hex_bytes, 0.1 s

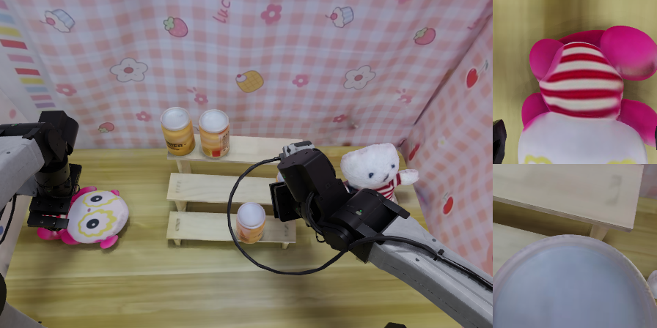R 115 565 305, -13 74 66, 97 -4 23, 63. L -383 653 294, -32 95 -4, -7 2 100, 98. Camera 758, 4 84 54, 100 -4 0

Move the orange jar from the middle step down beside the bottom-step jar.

74B7E57988867D479FC61800800800800800800000
